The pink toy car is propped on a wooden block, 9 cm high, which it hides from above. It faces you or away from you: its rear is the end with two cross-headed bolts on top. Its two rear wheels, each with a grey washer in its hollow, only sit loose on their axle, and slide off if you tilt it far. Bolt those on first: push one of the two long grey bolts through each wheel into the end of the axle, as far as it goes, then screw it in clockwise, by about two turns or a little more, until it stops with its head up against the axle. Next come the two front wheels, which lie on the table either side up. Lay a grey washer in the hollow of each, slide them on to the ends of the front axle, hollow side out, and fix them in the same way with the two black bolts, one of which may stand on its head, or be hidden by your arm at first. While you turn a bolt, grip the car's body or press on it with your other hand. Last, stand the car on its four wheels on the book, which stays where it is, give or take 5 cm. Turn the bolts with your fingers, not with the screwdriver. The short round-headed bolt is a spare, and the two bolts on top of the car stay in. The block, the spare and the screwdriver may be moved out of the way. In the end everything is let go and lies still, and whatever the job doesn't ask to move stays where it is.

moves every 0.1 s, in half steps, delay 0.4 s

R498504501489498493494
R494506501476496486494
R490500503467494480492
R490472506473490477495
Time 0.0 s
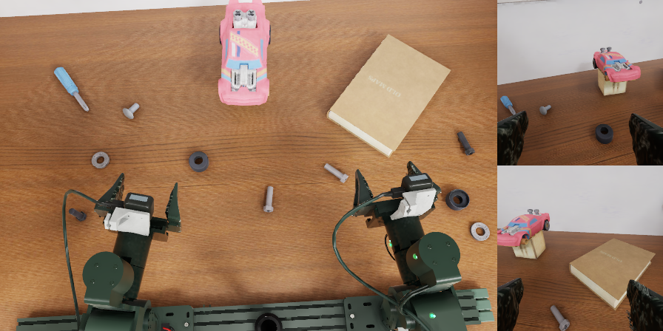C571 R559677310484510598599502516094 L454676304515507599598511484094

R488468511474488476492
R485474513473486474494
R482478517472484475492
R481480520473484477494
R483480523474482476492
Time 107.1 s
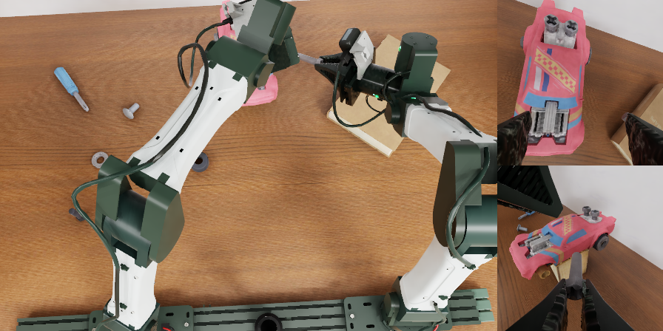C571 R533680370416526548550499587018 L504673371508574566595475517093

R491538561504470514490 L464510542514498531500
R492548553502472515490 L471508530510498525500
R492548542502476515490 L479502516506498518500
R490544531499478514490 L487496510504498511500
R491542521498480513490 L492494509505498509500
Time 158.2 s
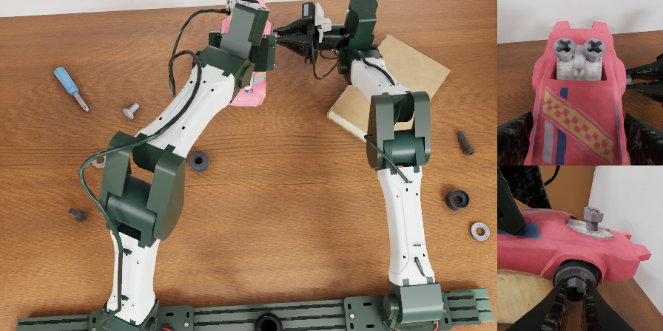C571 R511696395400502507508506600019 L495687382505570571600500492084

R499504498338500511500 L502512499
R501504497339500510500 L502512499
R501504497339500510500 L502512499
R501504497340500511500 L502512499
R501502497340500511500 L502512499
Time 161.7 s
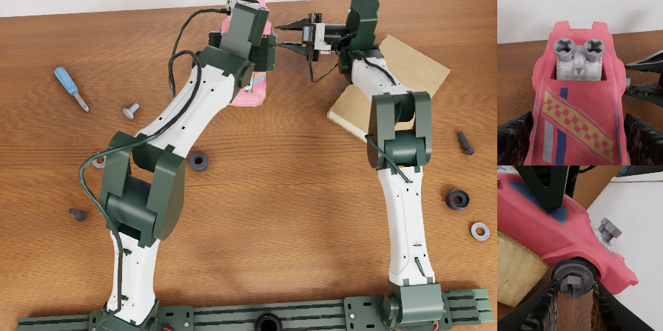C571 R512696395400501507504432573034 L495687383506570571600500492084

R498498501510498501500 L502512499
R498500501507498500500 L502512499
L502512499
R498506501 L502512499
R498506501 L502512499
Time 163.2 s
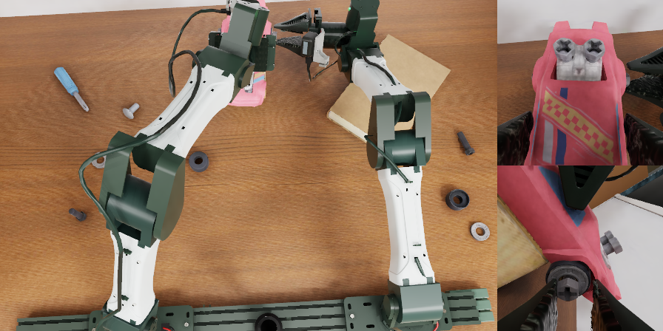C571 R512695395400501506502415553034 L495687383506570571600500492084

L502512499
R497496499 L502512499
R495496499504500500500 L502512499
R495496499 L502512499
R497496499 L502512499
R500496500502502499481 L502512499
R500496500500502500481 L502512499
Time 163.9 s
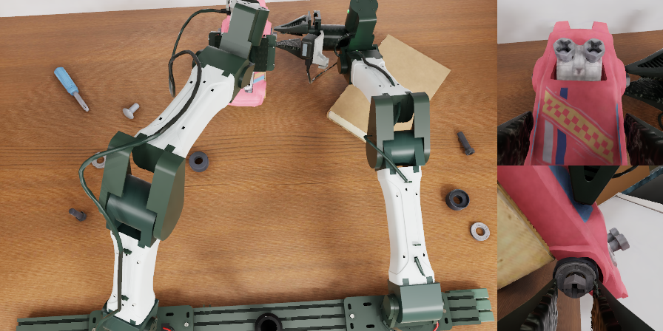C571 R511697394400501506502416554034 L495687383506570571600500492084

R500494500500502500490 L502512499
R500496500 L502512499
R500496500453502502500 L502512499
R500496500408502505500 L502512499
R502496499372502507507 L502512499
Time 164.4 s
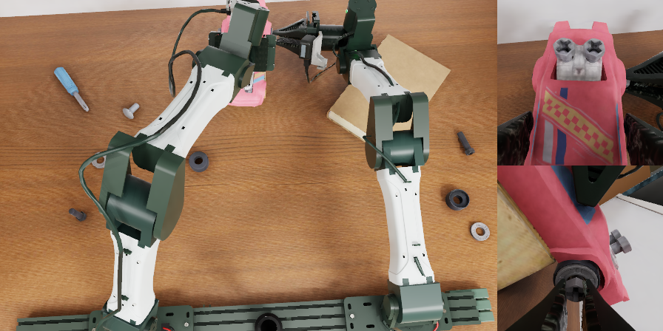C571 R511697394400501505502415552019 L495687383506570571600500492084

R500496500352502507500 L502512499
R500496500343504508500 L502512499
R500496500338504508500 L502512499
R500496500337504509500 L502512499
R500496500334504508500 L502512499
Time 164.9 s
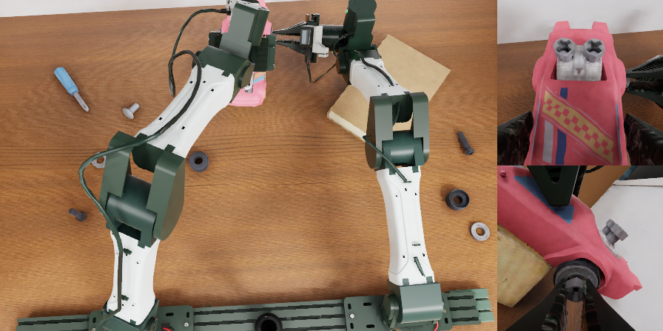C571 R511697394400501506504441581019 L495687383506570571600500492084

R502496499332504509500 L502512499
R502496499334504508500 L502512499
R502496499334502508500 L502512499
R502496499335502510500 L502512499
R502496499335502510500 L502512499
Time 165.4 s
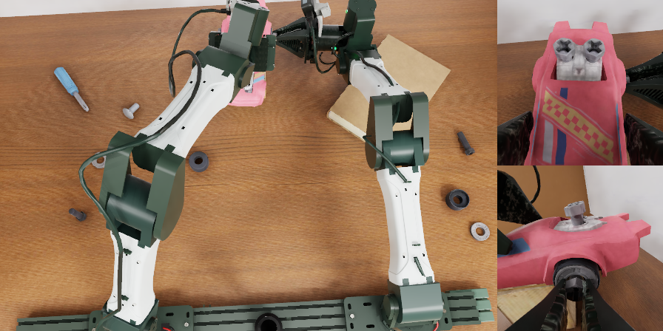C571 R511697395400502506506532594019 L495687383506570571600500492084

R502498499334504508500 L502512499
R502500499334502508500 L502512499
R502498499337502509500 L502512499
R503498501381502506500 L502512499
R503498501428502503500 L502512499
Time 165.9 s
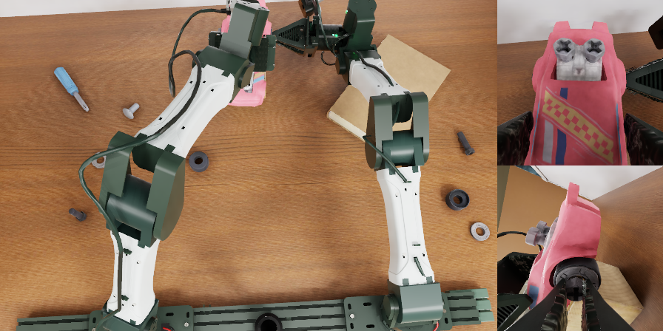C571 R511697395400502506504597524018 L495687383506570571600500492084

R503498501466500501516 L502512499
R503498501484500500516 L502512499
R511498503494502501510 L502512499
R517496506 L502512499
R523498508498504501500 L500512500
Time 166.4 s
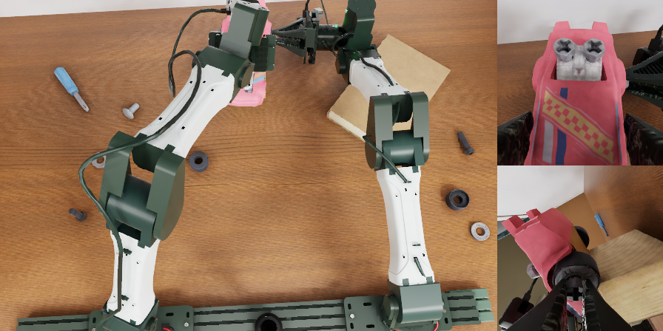C571 R511697395400503506500587450021 L495687383506570571600500492084

R526498508 L500512500
R523498508 L502512499
R520498507547502498500 L502512499
R516498504593502493500 L502512499
R514502504628500491500 L502512499
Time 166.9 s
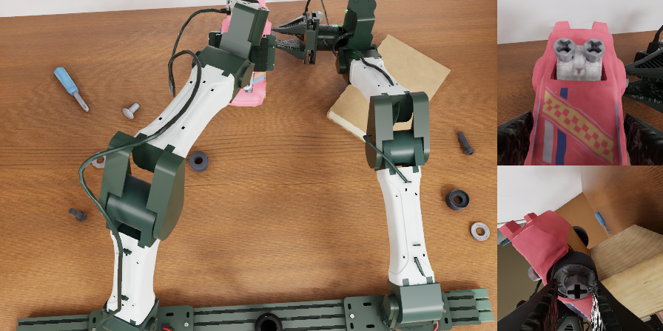C571 R511697395400503506499583445033 L495687383506570571600500492084

R514502504648500488500 L502512499
R512498505660500489500 L502512499
R512498505664500488500 L502512499
R512498505666500487500 L502512499
R512500505666500487500 L500512500
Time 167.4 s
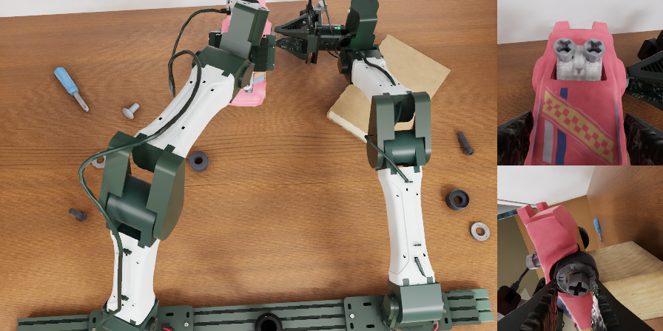C571 R512697395400503507501598480034 L495687383506570571600500492084

R512500505666500487500 L500512500
R512500505666500487500 L502512499
R512500505666500487500 L502512499
R512500505664500488500 L502512499
R512500505664500488500 L502512499
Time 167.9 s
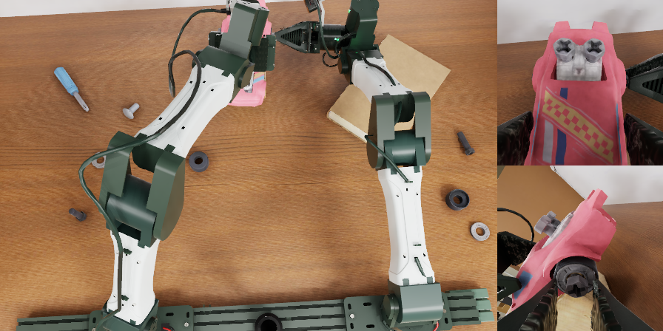C571 R512696395400502507507572569034 L495687383506570571600500492084

R512500505664500488500 L502512499
R512502505664500488500 L500512500
R514502504664500488500 L500512500
R508504502620500491500 L502512499
R503504501575500494500 L502512499
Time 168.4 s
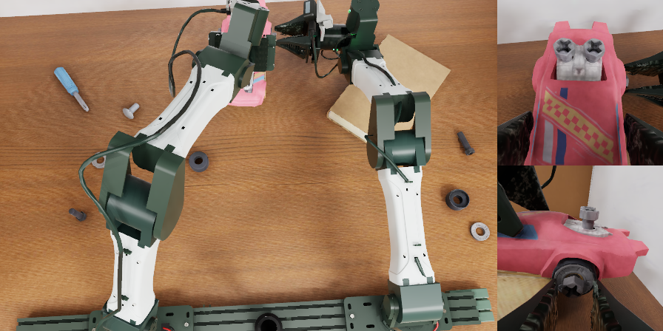C571 R512696395400501507507482598034 L495687383506570571600500492084

R497504499537498497500 L502512499
R494504497520498498500 L502512499
R491502496511498498500 L502512499
R495500499506498499500 L500512500
R495498499 L500512500
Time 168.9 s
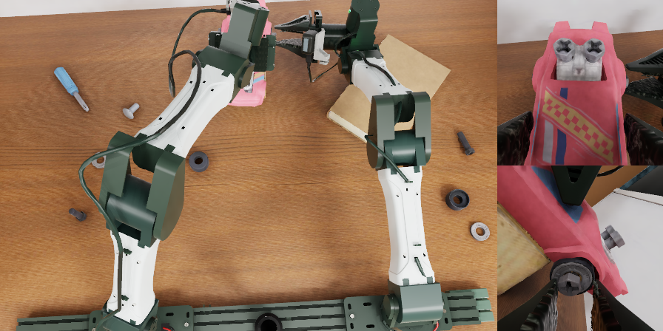C571 R512696395400501507503419559034 L495687383506570571600500492084

R497496499 L500512500
R497494499 L502512499
R497494499 L502512499
R497494499 L502512499
R497494499 L502512499
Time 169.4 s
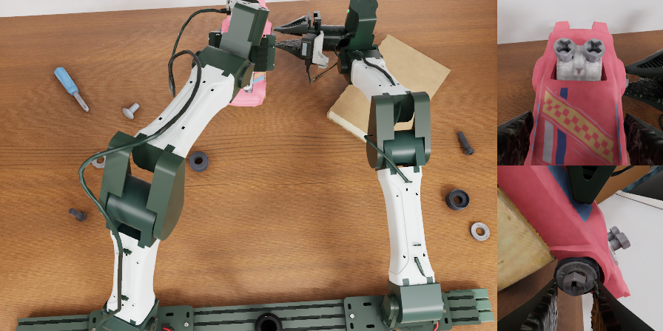C571 R512697394400502506502417556034 L495687383506570571600500492084

R498494501 L502512499
R500494500 L502512499
R500494500 L502512499
R500494500 L500512500
R500494500 L500512500
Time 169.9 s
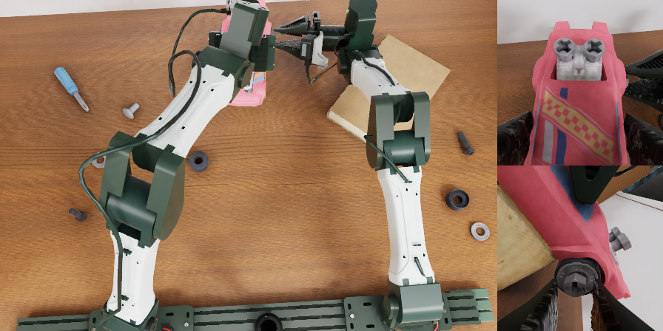C571 R511697394400502506502416555034 L495687383506570571600500492084

R500494500 L502512499
R498492501 L502512499
R496490500498500501500 L502512499
R496492500 L500512500
R496496500 L502512499
R498498501496502500481 L502512499
R501498502497502502481 L502512499
R500498500497502502490 L500512500
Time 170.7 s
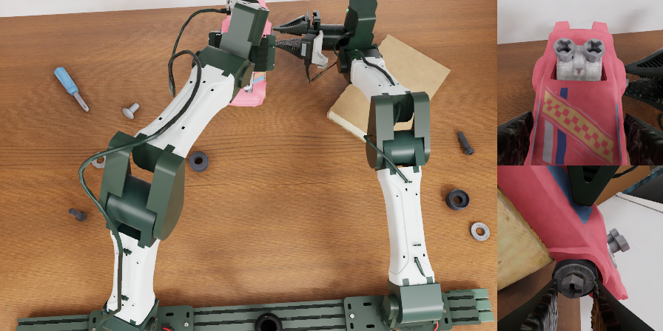C571 R511696394400502506502416554034 L495687383506570571600500492084

L500512500
R501500502455502503500 L502512499
R501500502417502504500 L502512499
R500500500386502506500 L502512499
R500500500370502506500 L502512499
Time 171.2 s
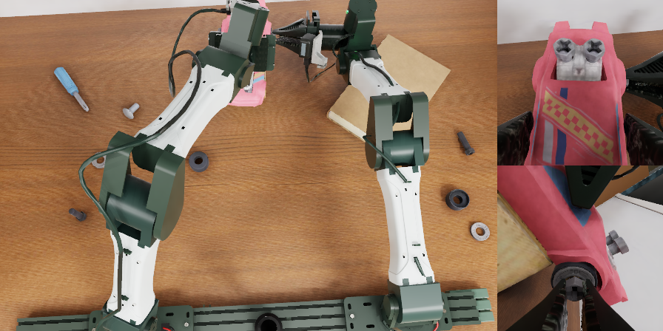C571 R511696394400501505502416555018 L495687383506570571600500492084

R500498500361502507500 L500512500
R500500500357502509500 L500512500
R500498500357502509500 L500512500
R500500500354502508500 L502512499
R502502499354502508507 L502512499
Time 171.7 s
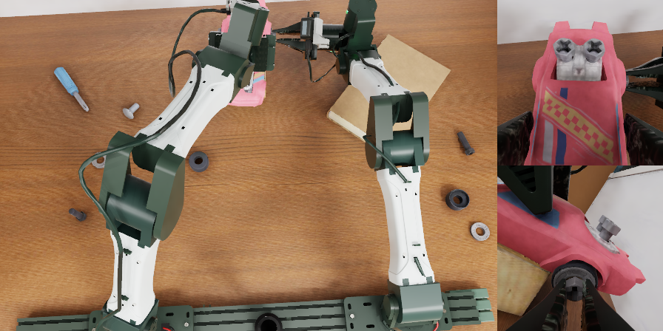C571 R511696395400501506505456589018 L495687383506570571600500492084

R502500499354502508500 L502512499
R501500497354500508500 L500512500
R501498497355500510500 L499512498
R501496497396500507500 L499512498
R501498497436500505500 L502512499
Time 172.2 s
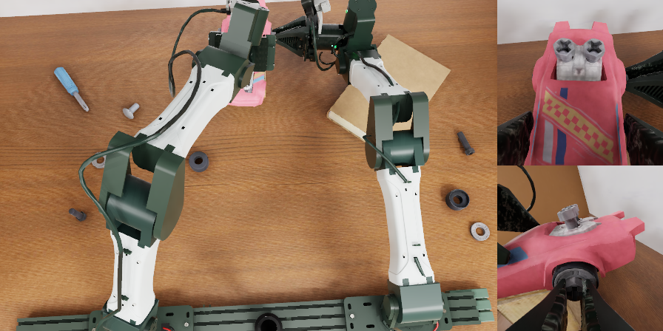C571 R511696395400502507508541591018 L495687383506570571600500492084

R501500497471498503516 L502512499
R502500496489498502516 L502512499
R509500499496500500510 L499512498
R517502502 L500512500
R524502505500502500500 L500512500
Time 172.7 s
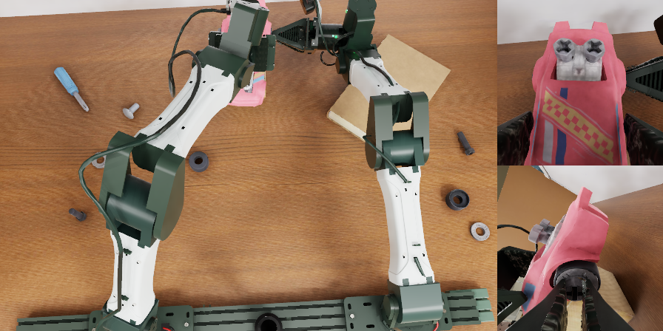C571 R511696396400502508505590544021 L495687383506570571600500492084

R527500507502504499500 L502512499
R522500506 L502512499
R522498506545502497500 L500512500
R519496505587502494500 L500512500
R516498504620500491500 L500512500
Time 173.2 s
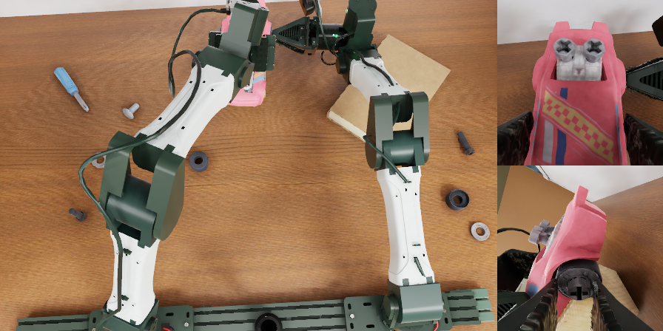C571 R511696395400502507505592540034 L495687383506570571600500492084

R516498504635500489500 L502512499
R516498504644500489500 L502512499
R516496504646500489500 L502512499
R516496504649500490500 L500512500
R516496504649500490500 L499512498
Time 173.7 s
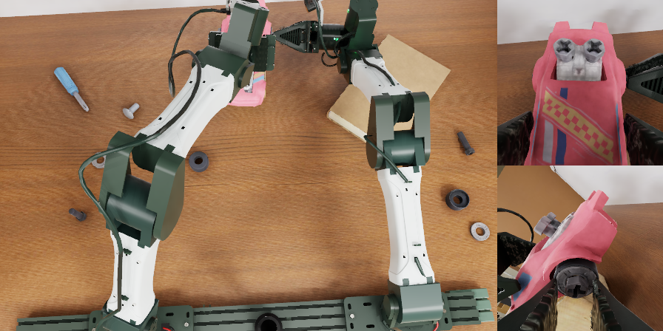C571 R511696396400502507507568573034 L495687383506570571600500492084

R516500504646500489500 L500512500
R516504504646500489500 L500512500
R516504504648500488500 L502512499
R516504504648500488500 L502512499
R511504503608500491500 L502512499
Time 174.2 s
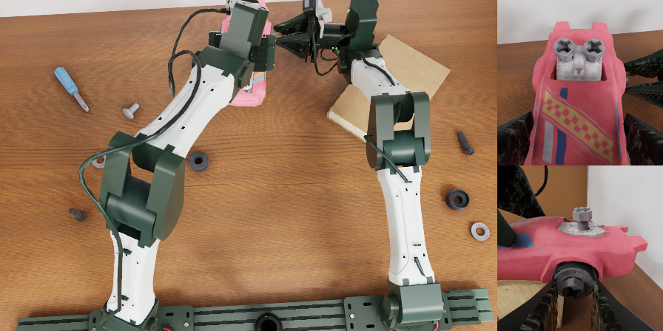C571 R511695395400501507507496600034 L495687383506570571600500492084

R505502501569500495500 L500512500
R502500499537500497500 L500512500
R496498498521498500500 L500512500
R494500497512498500500 L500512500
R499500498506500499500 L502512499
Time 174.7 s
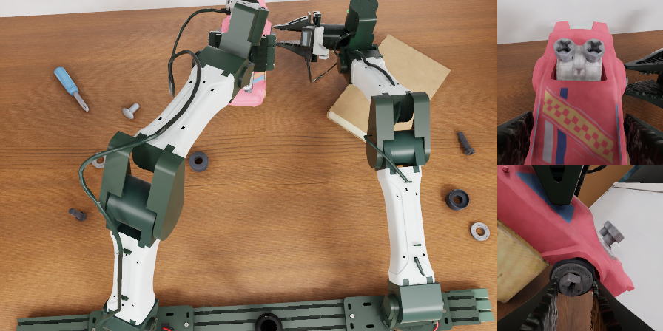C571 R511696395400501507504426568034 L495687383506570571600500492084

R499504498 L502512499
L502512499
L500512500
L500512500
L500512500
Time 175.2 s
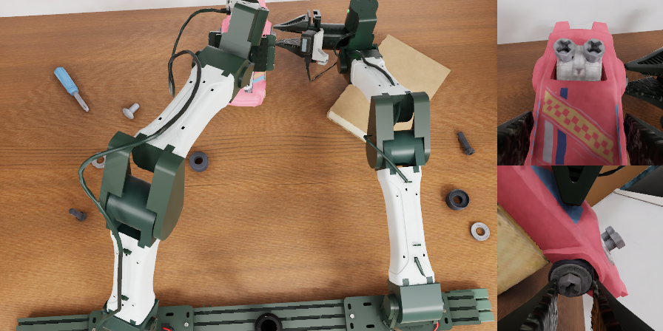C571 R511696395400501507503420560034 L495687383506570571600500492084

L502512499
L500512500
L502512499
L500512500
L500512500
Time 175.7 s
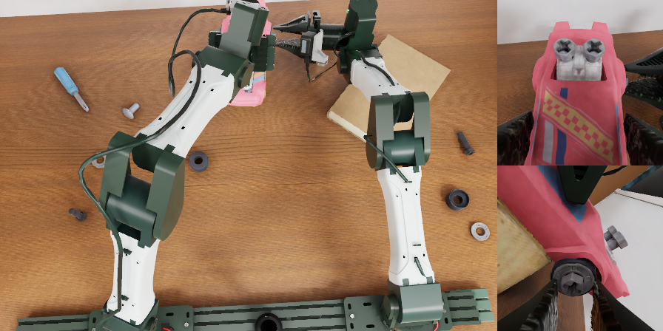C571 R511696395400501507503419558034 L495687383506570571600500492084

L500512500
L502512499
L502512499
L502512499
L502512499
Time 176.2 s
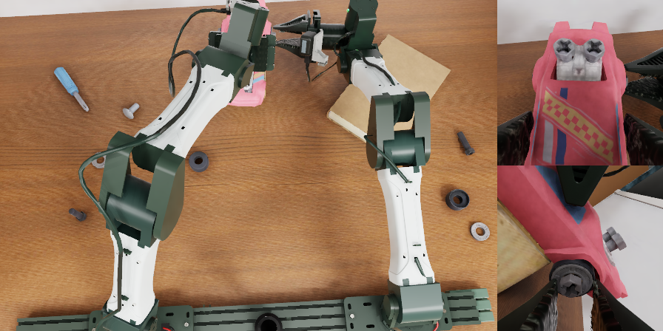C571 R511696395400502507503418558034 L495687383506570571600500492084

R497502499504498500500 L500512500
R495504499507498500500 L500512500
R495504499509498499500 L500512500
R497504499 L500512500
R500504500504500500481 L502512499
R500502500503500501481 L502512499
R500502500500500500490 L500512500
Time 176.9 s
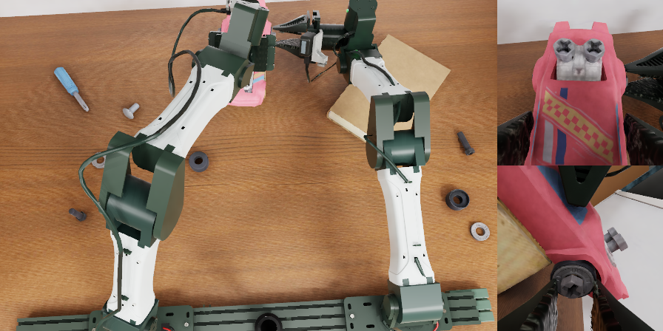C571 R511696394400502506502418557034 L495687383506570571600500492084

L500512500
R500502500455500503500 L502512499
R500502500411502505500 L502512499
R500502500373502508507 L500512500
R500502500354502508500 L500512500
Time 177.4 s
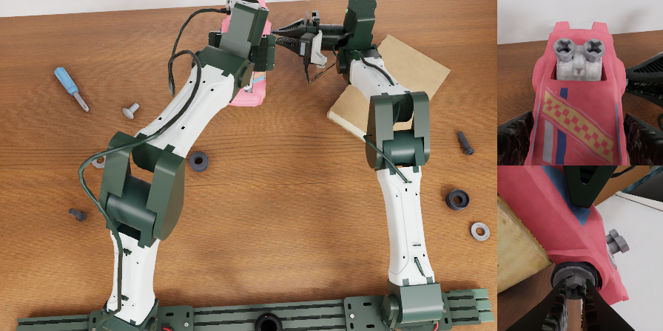C571 R511696394400502506502417555018 L495687383506570571600500492084

R500504500344502509500 L500512500
R500502500341502509500 L502512499
R500502500339502510500 L502512499
R500502500339502510500 L500512500
R499502498338502511500 L500512500
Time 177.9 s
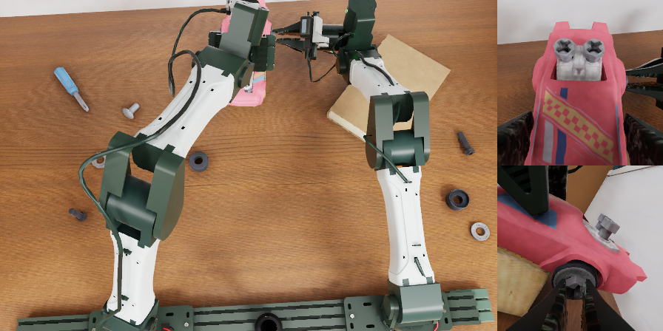C571 R511696395400502507506460591018 L495687383506570571600500492084

R499502498338502511500 L500512500
R502502499338502511500 L502512499
R501502497338502511500 L500512500
R501502497336500512500 L500512500
R501502497331500512500 L500512500
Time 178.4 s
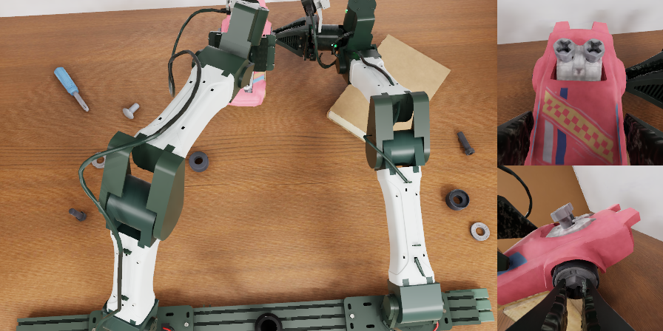C571 R511696395400503508508553585018 L495687383506570571600500492084

R500502496327500512500 L500512500
R499502494327498512500 L499512498
R500500493373496508500 L499512498
R499498491422494506500 L499512498
R499496491463494503516 L499512498
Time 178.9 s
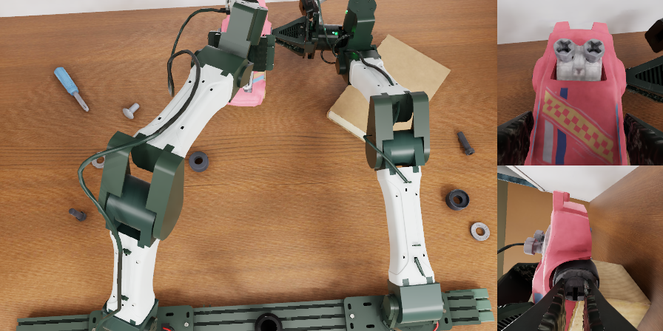C571 R511697396400503509504600509021 L495687383506570571600500491084

R499494491477494504516 L499512498
R507494496489496502509 L497512499
R515496503494500501500 L497512499
R522498506 L499512498
R526494508 L500512500
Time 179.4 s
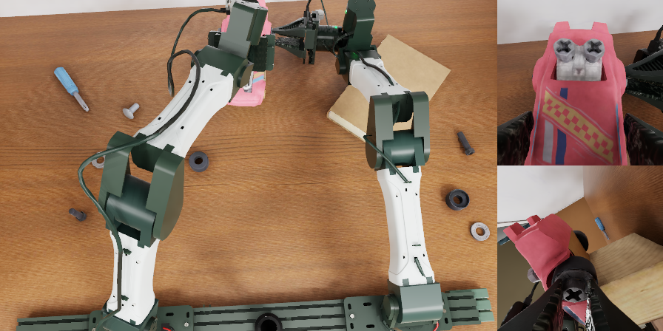C571 R511698396400504508499586449029 L495687383506570571600500491084

R521494509 L499512498
R521494509551502496500 L499512498
R519496510595502493500 L499512498
R517496509634500492500 L499512498
R516496507654500490500 L499512498
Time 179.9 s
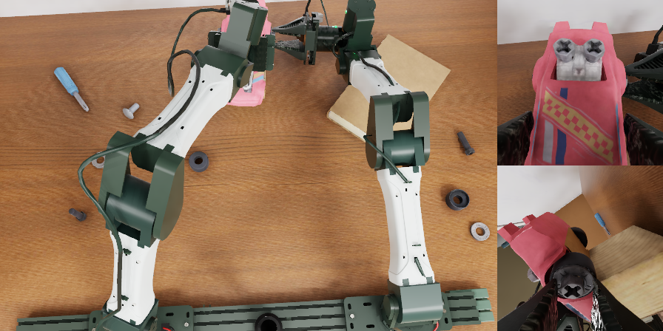C571 R511698395400503506499583444034 L495687383506570571600500491084

R516500507660500489500 L500512500
R516502507664500488500 L500512500
R516502507668500486500 L499512498
R516504507668500486500 L500512500
R516502507670500487500 L499512498
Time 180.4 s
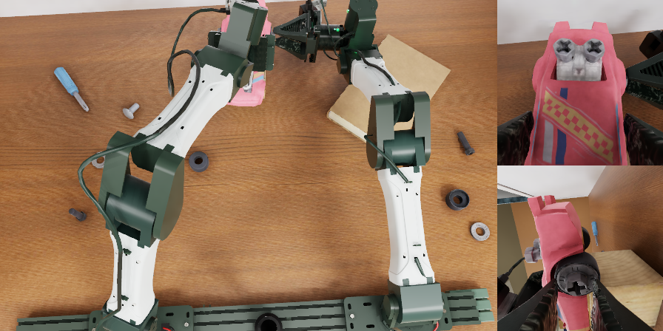C571 R511697395400503507503600497034 L495687383506570571600500491084

R516498507671500489500 L499512498
R516498507670500487500 L499512498
R516504507666500487500 L499512498
R516504507666500487500 L499512498
R516502507668500486500 L499512498
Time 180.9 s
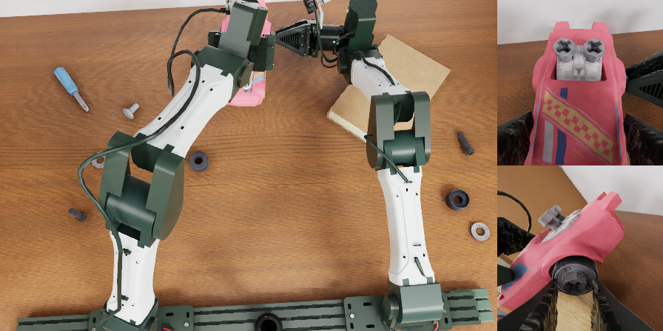C571 R511696395400502507507549587034 L495687383506570571600500491084

R516502507669500488500 L497512499
R516500507669500488500 L497512499
R510500506622500492500 L499512498
R506504503575500494500 L500512500
R501504502540500498500 L499512498
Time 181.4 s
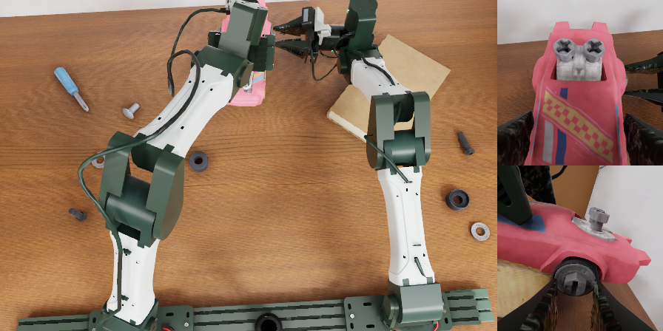C571 R511696395400502507506465593034 L495687383506570571600500491084

R496502500522498499500 L500512500
R495502499513498499500 L500512500
R497504499509500499500 L500512500
R498502501507500500500 L500512500
L499512498
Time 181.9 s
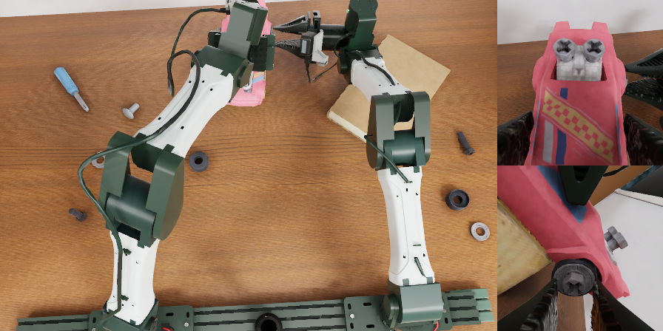C571 R511696395400502507503419558034 L495687383506570571600500491084

R500504500 L500512500
R500506500 L499512498
R500506500 L499512498
R500508500 L499512498
R500508500 L499512498
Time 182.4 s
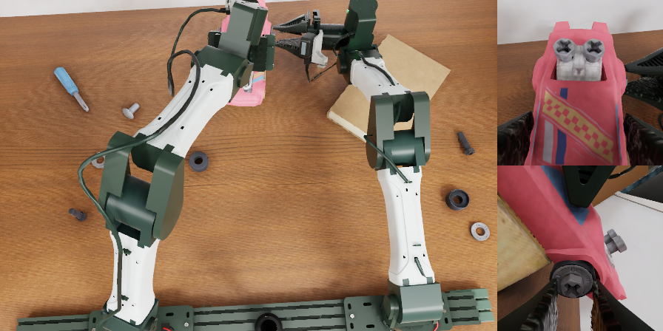C571 R511696395400501507502416554034 L495687383506570571600500491084

R500508500 L499512498
R500508500 L499512498
R500508500 L499512498
R500508500 L497512499
R500508500 L497512499
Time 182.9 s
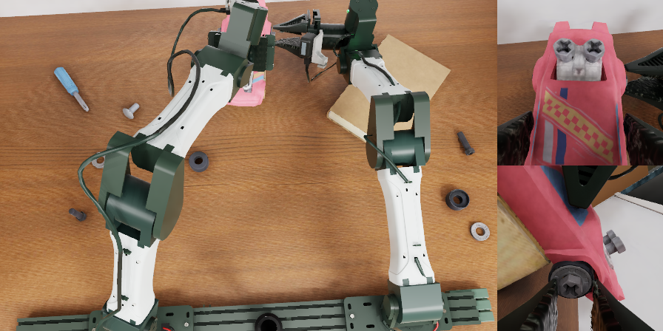C571 R511695395400501507503416553034 L495687383506570571600500491084

R512508505 L499512498
R524508509499504498500 L500512500
R539506515499506498500 L499512498
R544502516504508500500 L500512500
R550496519507510500500 L499512498
R549498518504510500500 L499512498
R541500515500508500500 L499512498
R532498512 L499512498
R529496511 L499512498
R529494511502506499500 L499512498
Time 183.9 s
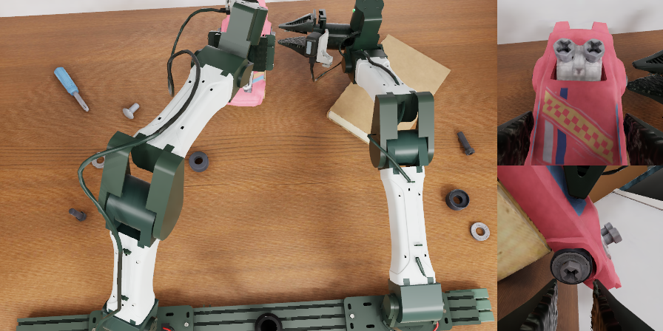C571 R515696396400501509504416554034 L495687383506570571600500491084

R532490512503506501500 L500512500
R530488513504506500500 L499512498
R527490510 L500512500
R520492507 L500512500
R516490507 L499512498
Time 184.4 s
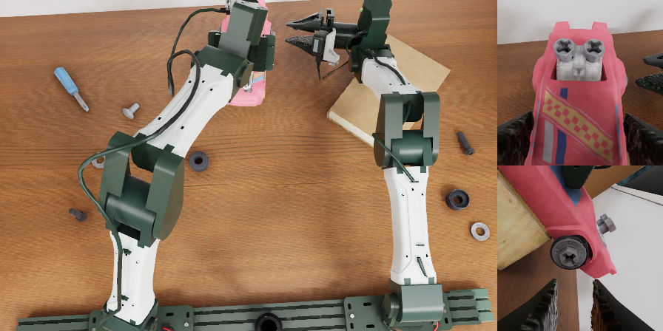C571 R519696397401502512505416554034 L495687383506570571600500491084

R516490507 L499512498
R516490507 L499512498
R515488505 L499512498
R510488506 L499512498
R504488502 L499512498
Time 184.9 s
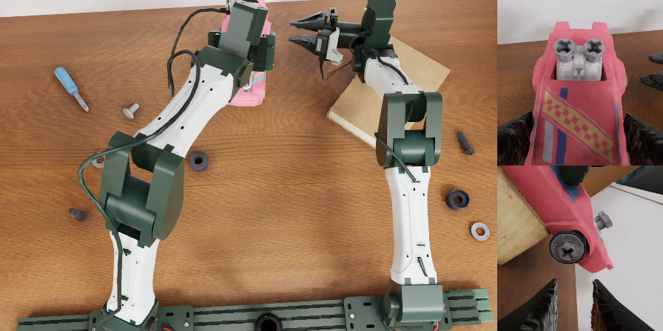C571 R520696398401502513506416555034 L495687383506570571600500491084

R498488501 L499512498
R498488501 L497512499
R498488501 L499512498
R498488501 L499512498
R498488501 L499512498
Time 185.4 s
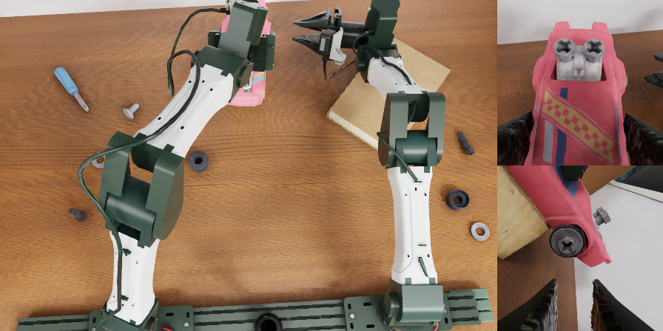C571 R523696398401502514506416554034 L495687383506570571600500491084

R498490501 L499512498
R498490501 L499512498
R498490501 L499512498
R498492501 L500512500
R498494501 L499512498
R499498498 L497512499
L497512499
L500512500
R499506498 L500512500
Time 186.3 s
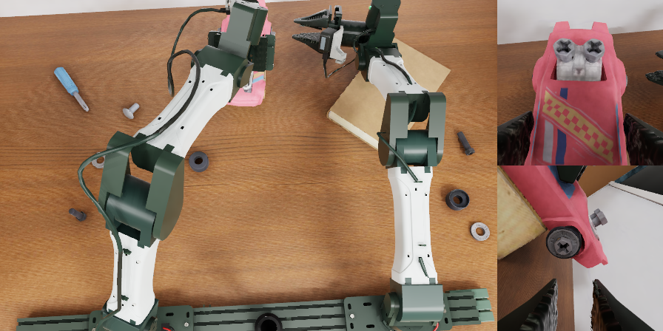C571 R523695399401502514506415553034 L495687383506570571600500491084

R499508498 L500512500
R500508500 L500512500
R500508500 L500512500
R499508498 L500512500
R499508498 L500502500497500499506
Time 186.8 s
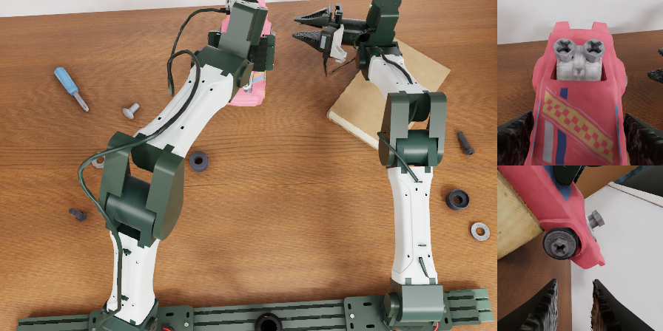C571 R523694399401501514506415552034 L495687383506570571600500491084

R500508500 L500494500499500498500
R502508499 L500492500501500497508
R502508499 L500490500
R499508498 L502490499502498499514
R499506498 L502488499
R498488485492502498500 L501482502
R496472472485506497500 L500472507507496496496
R494448453484508496500 L498468508507496496500
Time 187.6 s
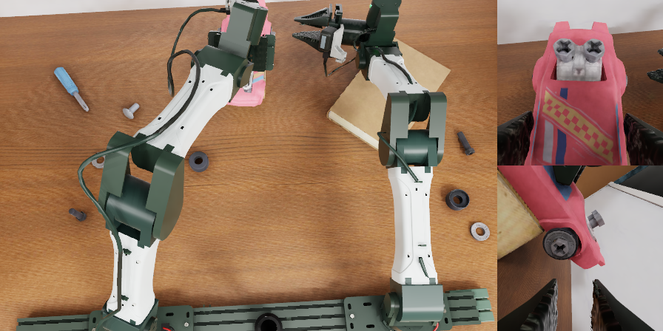C571 R523694399401501514506415552034 L495687382506570571600500491086

R495426443488510495500 L500464507509496495500
R494426437487508494500 L500460507509496495508
R490448430485508495506 L500454507510496494514
R488468424486508492506 L500448507510496494500
R488480419484506493500 L500442507512496493500
